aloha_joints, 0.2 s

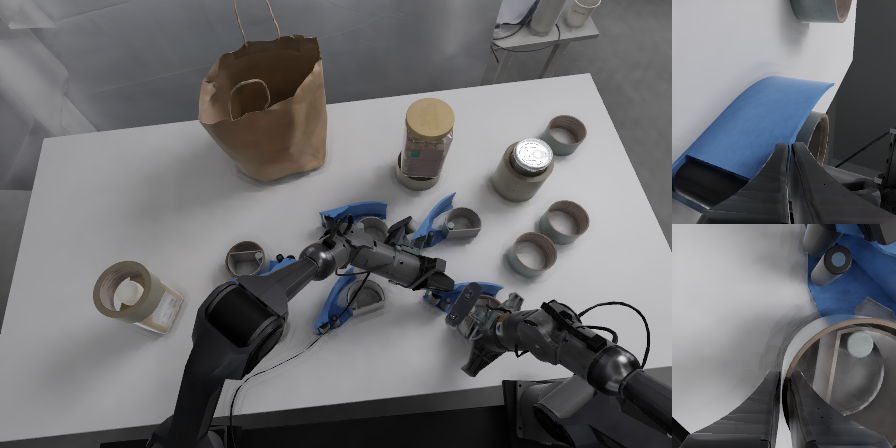R joints 43 63 -18 7 38 -23, 137 -207 52, 18 19 -97, 70 -71 -1, 4. L joints -44 128 -84 -83 54 34, 233 -174 68, -29 -84 -46, -18 -43 89, 0. Camera 15 14 871, 42 1 -91, -11 -99 -6
[-0.769, 2.235, -1.465, -1.445, 0.943, 0.593, 0.00, 0.742, 1.096, -0.316, 0.115, 0.667, -0.398, 0.04]

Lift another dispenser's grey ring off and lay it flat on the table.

[-0.769, 2.249, -1.452, -1.427, 0.927, 0.593, 0.00, 0.730, 1.035, -0.393, 0.103, 0.807, -0.390, 0.00]
